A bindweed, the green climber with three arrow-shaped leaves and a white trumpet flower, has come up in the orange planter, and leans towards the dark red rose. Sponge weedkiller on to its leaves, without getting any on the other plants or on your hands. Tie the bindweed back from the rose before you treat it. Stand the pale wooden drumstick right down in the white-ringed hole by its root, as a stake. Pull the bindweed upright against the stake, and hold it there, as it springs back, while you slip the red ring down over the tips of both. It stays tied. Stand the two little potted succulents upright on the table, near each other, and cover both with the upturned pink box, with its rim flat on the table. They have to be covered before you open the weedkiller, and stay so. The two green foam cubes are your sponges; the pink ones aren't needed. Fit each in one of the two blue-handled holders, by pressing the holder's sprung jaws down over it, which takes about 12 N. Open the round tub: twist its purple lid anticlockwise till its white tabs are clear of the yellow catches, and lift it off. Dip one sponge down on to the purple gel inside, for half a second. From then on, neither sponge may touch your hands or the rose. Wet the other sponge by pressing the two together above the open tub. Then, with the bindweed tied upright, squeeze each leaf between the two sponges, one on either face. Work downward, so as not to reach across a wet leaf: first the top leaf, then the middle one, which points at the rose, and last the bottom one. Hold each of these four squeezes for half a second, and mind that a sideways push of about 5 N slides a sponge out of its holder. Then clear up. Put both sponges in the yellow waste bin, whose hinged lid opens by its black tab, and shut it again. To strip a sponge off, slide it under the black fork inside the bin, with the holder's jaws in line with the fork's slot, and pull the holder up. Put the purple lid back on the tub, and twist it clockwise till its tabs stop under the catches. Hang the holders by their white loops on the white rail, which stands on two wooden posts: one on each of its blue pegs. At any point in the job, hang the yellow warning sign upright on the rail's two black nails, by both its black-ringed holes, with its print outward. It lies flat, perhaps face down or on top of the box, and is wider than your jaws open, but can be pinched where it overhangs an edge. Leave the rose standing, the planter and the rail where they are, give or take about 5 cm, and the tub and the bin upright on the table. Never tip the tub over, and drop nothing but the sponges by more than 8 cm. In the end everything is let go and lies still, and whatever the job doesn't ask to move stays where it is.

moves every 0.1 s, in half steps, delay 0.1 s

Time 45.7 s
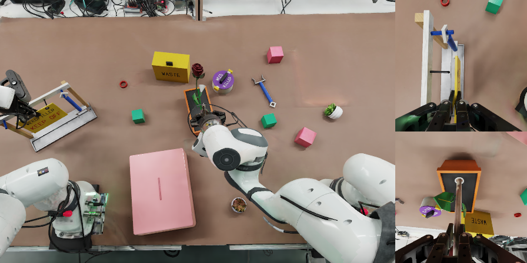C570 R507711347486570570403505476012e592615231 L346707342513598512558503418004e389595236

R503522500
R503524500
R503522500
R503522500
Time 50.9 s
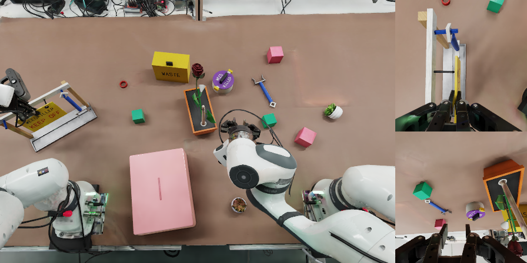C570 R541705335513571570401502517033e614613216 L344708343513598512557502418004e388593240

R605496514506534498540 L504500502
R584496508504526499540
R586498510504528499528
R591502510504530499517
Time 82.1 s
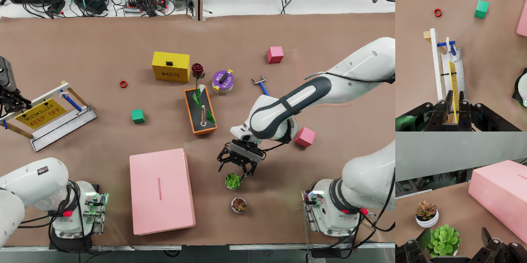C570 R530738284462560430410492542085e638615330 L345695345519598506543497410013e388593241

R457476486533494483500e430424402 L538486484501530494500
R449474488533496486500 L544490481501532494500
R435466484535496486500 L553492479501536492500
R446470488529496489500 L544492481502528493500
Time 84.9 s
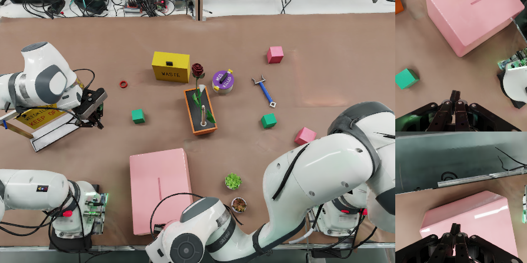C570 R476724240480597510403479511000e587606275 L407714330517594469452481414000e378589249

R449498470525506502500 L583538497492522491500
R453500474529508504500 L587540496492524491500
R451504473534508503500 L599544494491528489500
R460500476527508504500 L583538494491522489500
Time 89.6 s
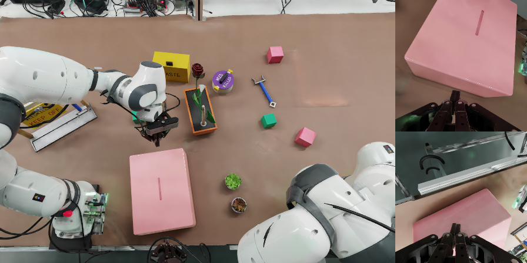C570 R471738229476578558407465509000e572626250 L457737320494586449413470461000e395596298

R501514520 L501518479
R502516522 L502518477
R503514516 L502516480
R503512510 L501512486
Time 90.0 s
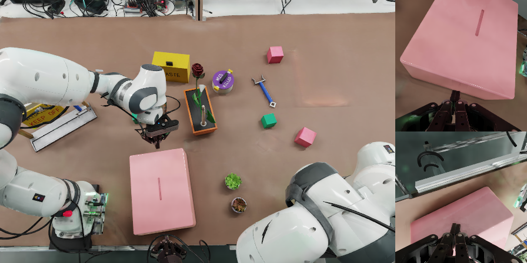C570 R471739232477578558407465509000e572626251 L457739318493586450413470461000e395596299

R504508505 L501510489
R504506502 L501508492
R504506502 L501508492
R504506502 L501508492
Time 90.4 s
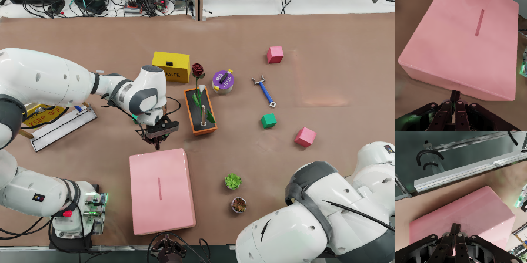C570 R471740233476578558407465509000e572626251 L457739317493586450413470461000e395596299

R505504503 L501508492
R505500503 L501506492
R506494501 L501500492
R506490498 L502496496
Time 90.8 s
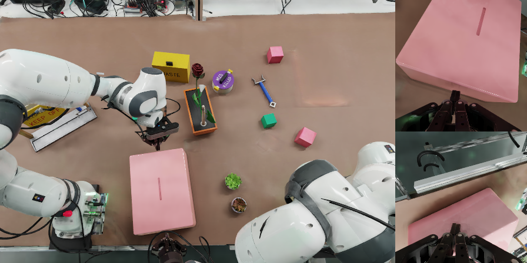C570 R471742233476579557406466508000e572626252 L457741316494587450413471460000e395596299

R505488496 L500494500
R505488496 L498494501
R504488499 L498494501
R504490502 L498494501
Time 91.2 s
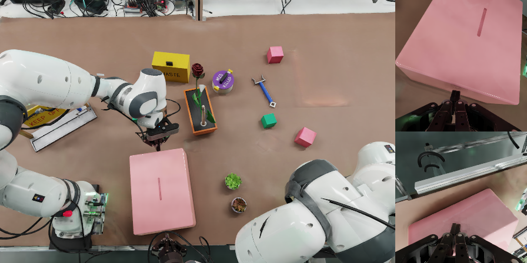C570 R471742232475579556406466507000e572626252 L458741316494587451413471460000e395596298

R505492503 L498494501
R505492503 L498494501
R504494502 L497494503
R503496500 L497494503
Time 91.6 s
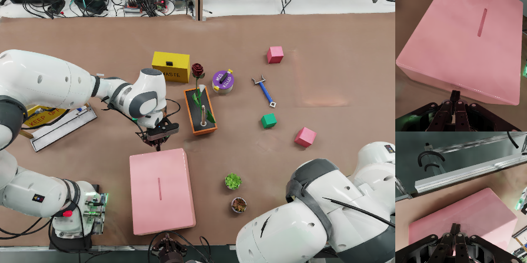C570 R471741233475579556406465507000e572625252 L458741316495587450413471459000e395596298

L497494503
L498494501
L497492500
L497492500
L498494501
L497494503
L497494503
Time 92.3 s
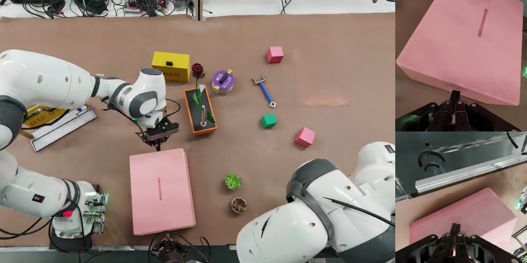C570 R471741233475579556407465508000e572625253 L458741316495587450413471459000e395596298

L497494503
R499498514 L498494488
R496498527503502500500 L499494477500500500500
R495496541506504501500 L499494464496502501500
R494496549507504499500 L499496452494502502500
R495494553510504500500 L497496443490504503500
R495492569512506498500 L498498432488504505500
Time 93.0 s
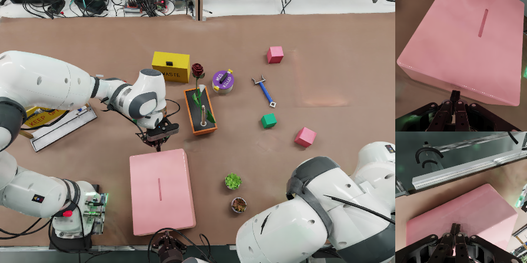C570 R471740235476579557407465508000e572624253 L458741315495587451414472459000e395596298

R494490583514506499500 L498498419484504506500
R492488597517508499500 L498498406482504507500
R492488597517508499500 L498498406482504507500
R492488597517508499500 L498498406482504507500
R491456599517508499500 L500470406482504507500
R489424600518508500500 L502442408482504507500
R489400600518508500500 L500416409482506507500
R492384603517508499500 L497398412482506507500
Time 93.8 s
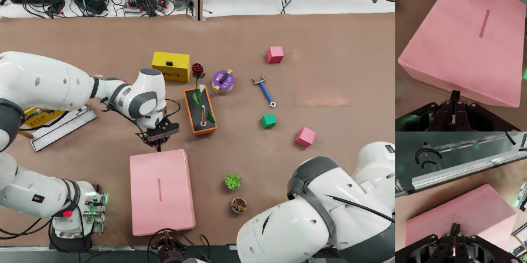C570 R470738234474579556407464508000e573623254 L459739315496587450414472458000e395595296

R497406606517508496500 L496416413482506507500
R505412607518510493500 L497418414482506507500
R511418608518512490500 L500418415481506505500
R520420606517512489500 L505418412479506507500
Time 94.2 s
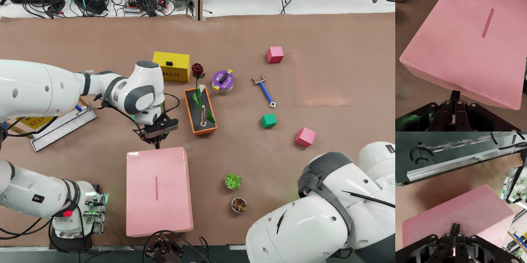C570 R468725234471577556408461507000e577618255 L459727315496588452414473457000e392591287

R524418605515512490500 L511416413477508506500
R534422607515512490500 L524420413477508506500
R544426606515512490500 L535426414479506507500
R558436608515512490500 L552436415479506507500
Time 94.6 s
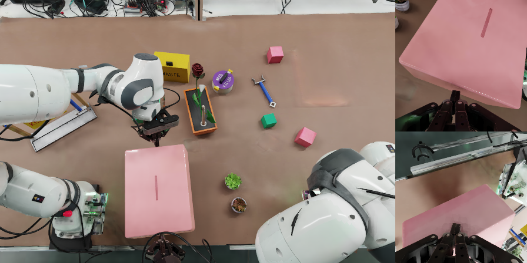C570 R470716234471577557408461507000e581613255 L461718315496588452413473458000e390590281

R568444605515512490500 L564444414478506508500
R584456605515512490500 L580456411478506508500
R594464604515514490500 L592466411476506509500
R601470603515514493500 L605480411475508510500
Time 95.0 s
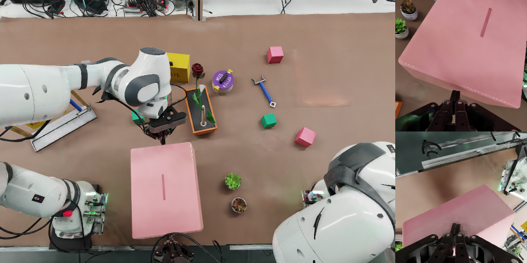C570 R479711233472577557408462507000e587607256 L469711314497589454413475458000e391590280

R604474604515516493500 L611490411474508509500
R577474605515516496500 L586498416473510512500
R574474608513516497500 L587502417473510512500
R574472608513516497500 L593502418476510512500
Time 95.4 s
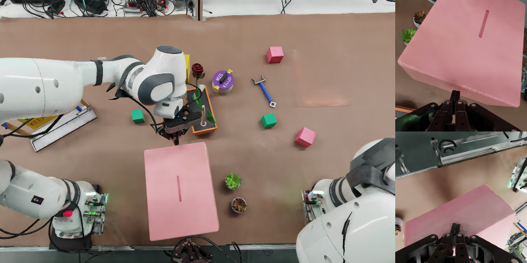C570 R493711232474577558407463507000e594602257 L481709313498588453413476458000e394592286

R558474608512514495500 L576498416476508512500
R565472604512514495500 L586496413478508511500
R573470604513516497500 L594494412478508511500
R558470605513516497500 L576494414478510511500
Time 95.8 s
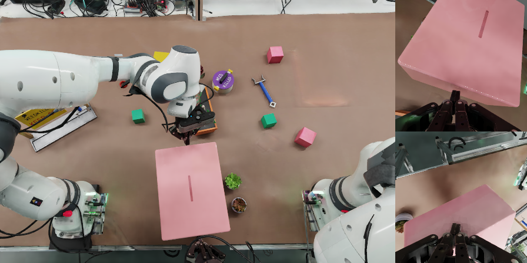C570 R502711233475577558407464507000e600598257 L491709314498588453413476458000e399595293

R567470603512516498500 L587494410478510511500
R574470602512516498500 L594496409478510511500
R557468603512516498500 L578496412478508511500
R566466601513516497500 L587496410478508511500
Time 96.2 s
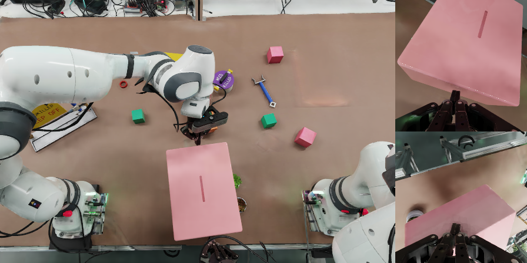C570 R512712232475578558407464508000e607595258 L501709313498588453412476459000e404599299

R571466602514516499500 L594496409478508511500
R557466603514516499500 L577496411478508511500
R566466601514516499500 L588496409478508511500
R573466601514516499500 L595496408478508511500
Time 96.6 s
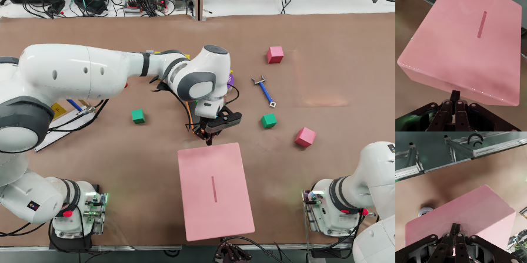C570 R522712232476577558407464509000e614592258 L511708313497588453412476460000e410605303

R556464602513516497500 L580498411478508511500
R564464600514516499500 L588498409476506509500
R570462600514516499500 L595500408476506509500
R556462602514516499500 L580500408478506511500
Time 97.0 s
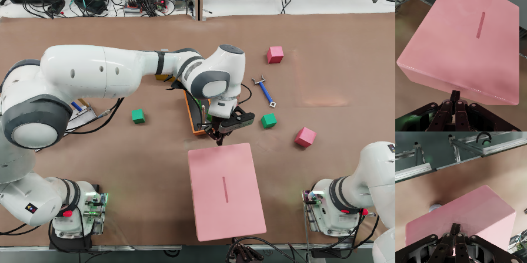C570 R532713232476578558407465509000e621590257 L521708313496588453411475461000e417611307

R562466600514514499500 L585504409478506511500
R566470599516514500500 L588510406478506511500
R562484600516516500500 L586522406476504509500
R555494598516516500500 L577536405476504509500
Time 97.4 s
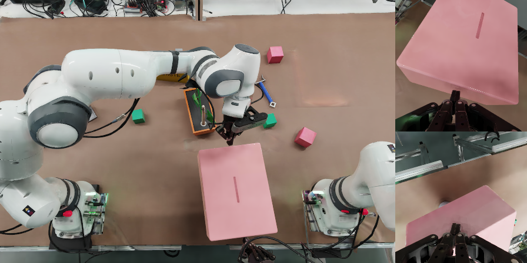C570 R541714232477578558407465510000e627589257 L531708313495588453411475462000e424618309

R537510599516514500500 L559554405476504509500
R522520599516514500500 L543566405476504509500
R508532600517514499500 L530574405478502508500
R496542599520514499500 L525578404478502508500
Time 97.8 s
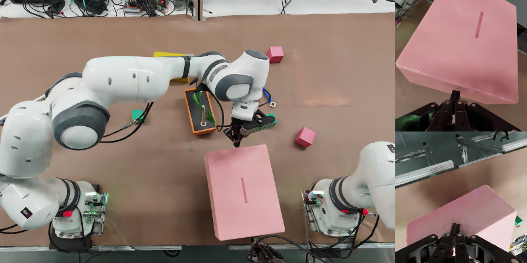C570 R548719232477579557407464511000e629589257 L537715313494587452411474463000e430626310

R488554598519514498500 L523578403479502507500
R484564596517514496500 L524578400478504505500
R482562595519514495500 L524572397480504504500
R482556595519514495500 L522566398478506502500
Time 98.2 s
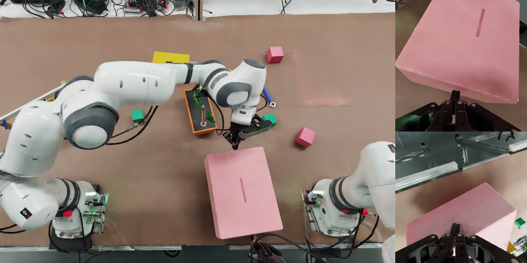C570 R549728233475578557408463511000e622590256 L537727314494587452412472462000e433632312

R481540593519514495500 L521552397478506502500
R478528593520514496500 L520542395478506502500
R476518593520512496500 L520536395478506502500
R474516594522512498500e460514502 L518534397480506504500
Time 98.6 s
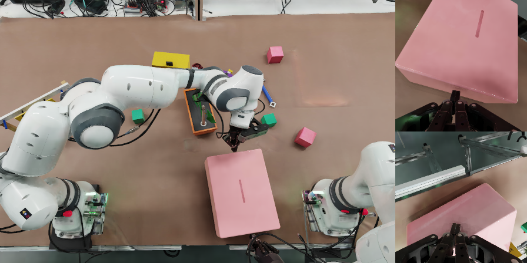C570 R550737233476579557407464511000e612593256 L538735313494587451412472461000e434635312

R474506594522514498500e471510503 L518526397481506502500
R475496596522514498500 L518518397481506502500
R476492574517510499500 L518514415483506501500
R478496555512508498500 L513514435486506501500
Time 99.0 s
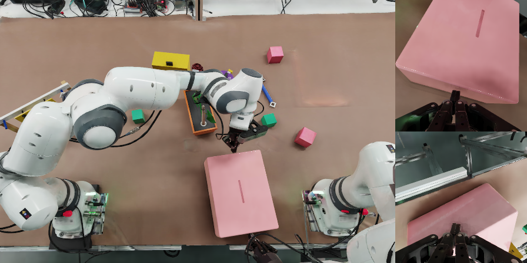C570 R550740233477579557407464511000e609594255 L538738314493587452412472461000e435637312

R479498541509508498500 L509516451488506502500
R480500527506506498500 L508518465491504502500
R481502518506506498500 L507518474493504501500
R480504511503506497500 L506518479493504501500
R481504505 L505518488494504499500
R482504500 L505518493494504499500
R482506491502504499500 L504520499494504499500
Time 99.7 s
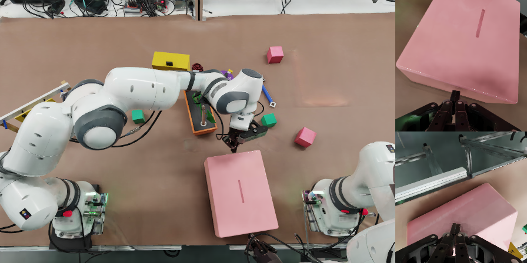C570 R550740233477578557407464512000e609594255 L538738314493587452412472461000e435637312

R483506483 L503520503496504501500
R484506477 L502520509
R484508474500502497500 L503520513
R484508474 L503520513
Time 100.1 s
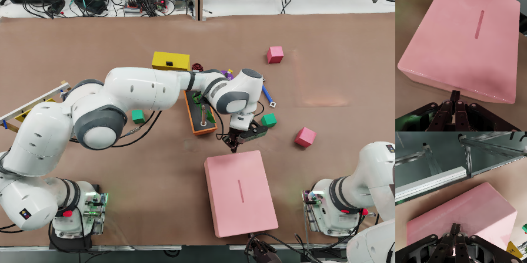C570 R550740233477578558408464512000e609594255 L538738314493587452412472461000e435637312

R484510474 L503520513
R484510474 L500522513
R486510473 L500522513
R486510473 L500520513
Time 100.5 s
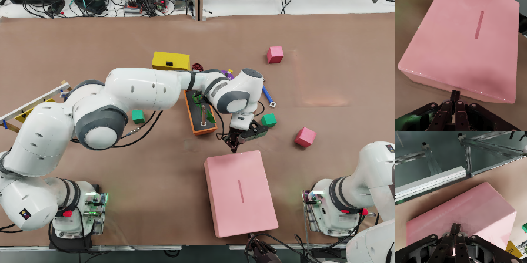C570 R550740233477578558408464512000e609594255 L538739314493587451412472462000e436637312

R486510473 L500516513
R487510475 L500512513
R487510475 L500510513
R487510477 L500510513
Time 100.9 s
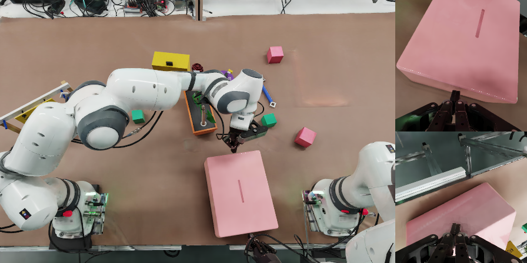C570 R549740232477578558408464512000e609595255 L538740314493587451412471462000e436639313

R489508480 L500510513
R489506483 L502512512
R489506483 L502510512
R489504483 L501506507
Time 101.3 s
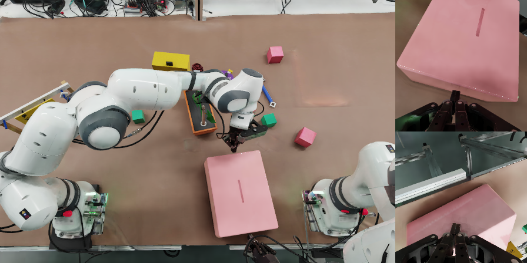C570 R549740232477578558407464512000e607595255 L538740315492586450412471463000e436640313

R489504483 L499502506
R489504483 L498500504
R490504482 L498498504
R490506482 L497500503
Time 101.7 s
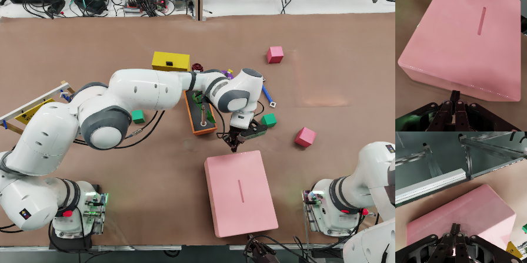C570 R549740232477578558407464512000e607595254 L538741315492586450412471463000e437641313

R493506485 L497500503
R495506488 L497500503
R495504491 L497500503
R494504489 L497500503
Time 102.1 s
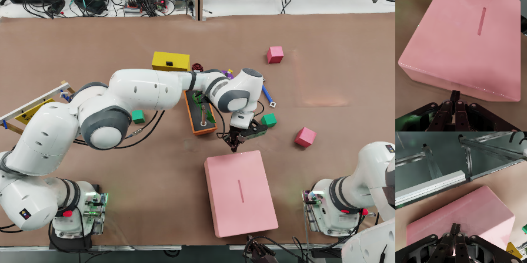C570 R548741231477578558407464512000e607596254 L538741315492586450412471463000e437641313

R494502489 L497500503
R494502489
R494504489
R495504491
